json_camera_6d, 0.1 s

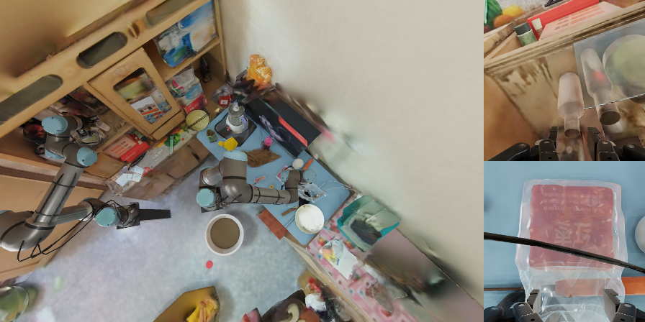R 397 155 1358, 3 24 97, 66 -74 16, 70. L -870 -237 1081, -21 -27 94, -92 37 -10, 36. Camera 1425, 0 -26 -96
{"right": {"position": [0.397, 0.155, 1.358], "rotation": [-0.753, -0.635, 0.174, 0.658, -0.735, 0.162], "gripper": 0.070}, "left": {"position": [-0.870, -0.237, 1.081], "rotation": [0.319, 0.891, 0.323, -0.924, 0.368, -0.103], "gripper": 0.036}}

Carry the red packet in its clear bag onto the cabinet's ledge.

{"right": {"position": [0.397, 0.155, 1.360], "rotation": [-0.753, -0.635, 0.173, 0.658, -0.736, 0.160], "gripper": 0.070}, "left": {"position": [-0.871, -0.236, 1.087], "rotation": [0.321, 0.892, 0.319, -0.924, 0.369, -0.104], "gripper": 0.036}}
